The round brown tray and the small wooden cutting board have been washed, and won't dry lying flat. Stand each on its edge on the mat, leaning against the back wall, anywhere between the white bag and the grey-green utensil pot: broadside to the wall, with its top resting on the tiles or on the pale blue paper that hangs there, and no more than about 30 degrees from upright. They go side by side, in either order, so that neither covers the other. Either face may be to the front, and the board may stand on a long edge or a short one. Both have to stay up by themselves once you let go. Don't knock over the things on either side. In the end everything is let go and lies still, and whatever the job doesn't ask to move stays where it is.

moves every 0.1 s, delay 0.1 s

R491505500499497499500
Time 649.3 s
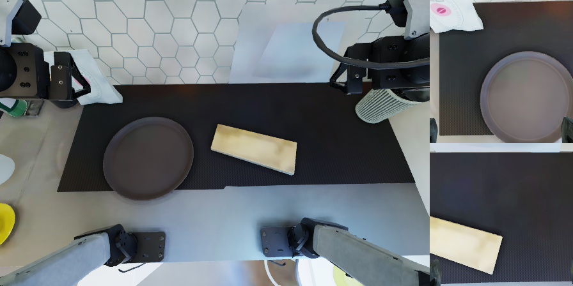C566 R568566311503588547600494504098 L429565309499589545600500502098

R482511501498494498500
R471518501497490496500
R466520500498490495500
R467518500499490495500
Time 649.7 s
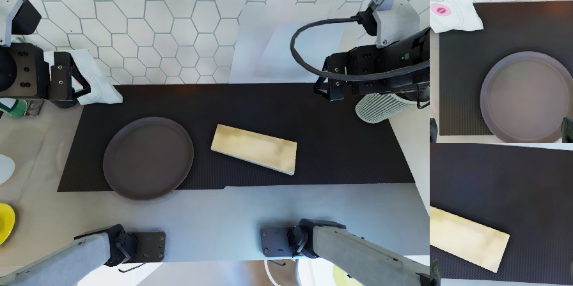C566 R560571311500590543599493514098 L429565309499589545600500502098

R469517501500491494500
R470518503500490494500
R471519503499490494500
R471520504499490494500
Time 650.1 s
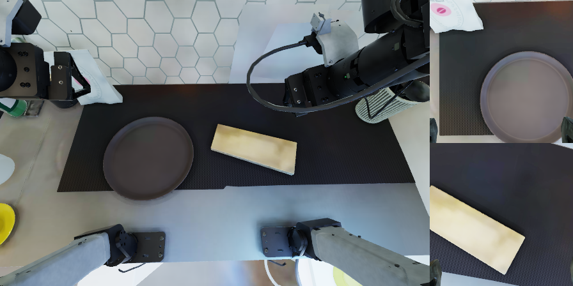C566 R548578311499592540595488530098 L429565309499589545600500502098

R470522505498489494500
R472523505497490494500
R472526505497489493500
R472527504497488493500
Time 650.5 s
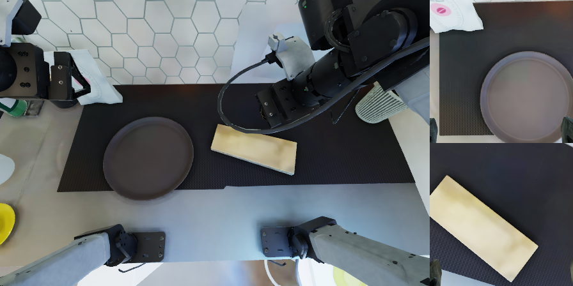C566 R537585311498593536589484544098 L429565309499589545600500502098

R476523504498489494500
R476524504497487493500
R475526504497485492500
R480522503497486493500
